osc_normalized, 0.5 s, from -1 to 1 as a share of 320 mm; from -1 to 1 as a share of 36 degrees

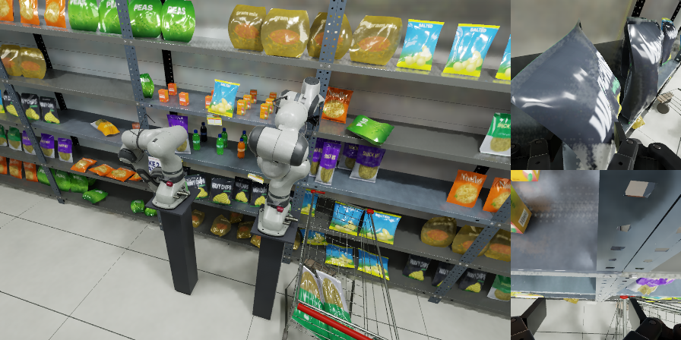R 356 -361 795, 49 -1 -87, 1 -100 2, 88. L 423 443 97, 47 -79 -40, -77 -59 26, 59. Camera -1075 -414 1415, 81 18 -56, 26 -96 6

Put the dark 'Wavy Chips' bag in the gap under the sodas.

[0.000, 0.000, 0.000, 0.000, 0.000, 0.000, -1.00, -0.001, -0.002, 0.000, 0.000, -0.003, -0.007, -0.80]
